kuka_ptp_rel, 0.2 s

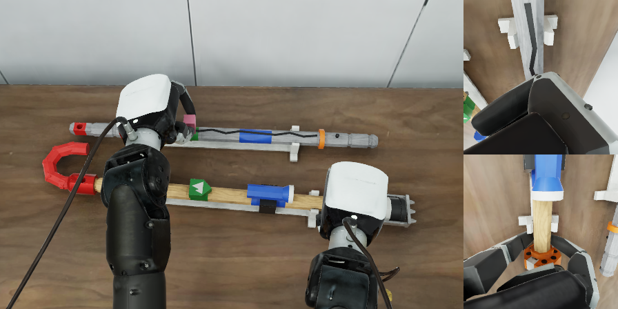R joints -20 13 0 -12 -115 11 51, 480 -141 29, 15 -2 -99, 99 -8 15, 21, tips -1 136 179, -6 175 176, -16 123 109, -30 128 112, -51 130 118. L joints -46 -12 21 20 91 11 -38, 610 80 65, 10 -52 -85, 99 -4 15, 18, tips 45 142 167, 43 178 162, 39 129 100, 54 130 101, 76 130 103. Camera 150 8 844, 46 0 -89, 1 -100 0

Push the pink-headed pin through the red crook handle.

R: GRIP(0.0)
L: PTP_REL {A1 -0.26, A2 0.12, A3 -0.02, A4 0.00, A5 -0.06, A6 0.13, A7 -0.16}
L: GRIP(0.0)
